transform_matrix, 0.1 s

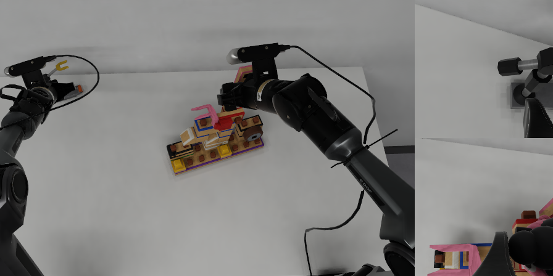R 394 -91 258, 59 29 -76, 26 -95 -16, 63. L 531 390 92, 67 23 -71, 32 -95 -1, 20. Camera 5 1 853, 43 -3 -90, -6 -100 1
right matrix: 0.766 0.264 0.587 0.394 0.104 -0.951 0.291 -0.091 0.635 -0.161 -0.756 0.258; gripper: 0.063
left matrix: 0.672 0.320 0.668 0.531 0.222 -0.947 0.230 0.390 0.706 -0.006 -0.708 0.092; gripper: 0.020

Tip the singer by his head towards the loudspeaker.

right matrix: 0.758 0.274 0.591 0.401 0.040 -0.925 0.378 -0.109 0.651 -0.264 -0.712 0.268; gripper: 0.062
left matrix: 0.672 0.320 0.668 0.531 0.223 -0.947 0.229 0.390 0.707 -0.005 -0.708 0.092
